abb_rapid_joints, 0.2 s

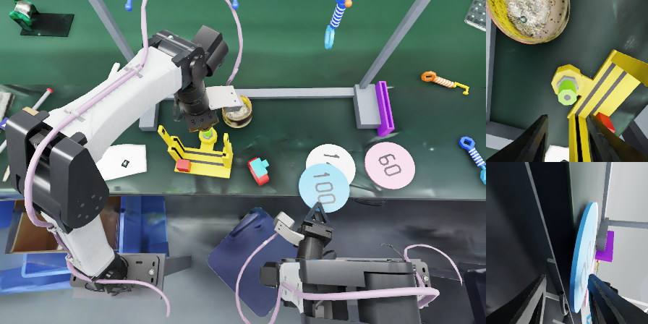R joints 90 120 33 -39 64 40, 151 -170 3, 90 -25 -35, 34 -11 94, 36. L joints -29 118 99 -70 0 39, 348 115 108, 2 -1 -100, -93 -37 -1, 34. Camera 55 3 715, 30 2 -95, 2 -100 -2
T_ROB_R: MoveAbsJ [90.1,120.3,33.4,-39.0,64.1,39.7], vmax, fine, tool0;
T_ROB_R: g_MoveTo 36.2;
T_ROB_L: MoveAbsJ [-29.5,117.9,99.1,-70.2,0.1,38.9], vmax, fine, tool0;
T_ROB_L: g_MoveTo 34.4;

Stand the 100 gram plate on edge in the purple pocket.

T_ROB_R: MoveAbsJ [85.6,115.0,29.7,-29.4,67.5,27.0], vmax, fine, tool0;
T_ROB_R: g_MoveTo 36.0;
T_ROB_L: g_MoveTo 35.1;
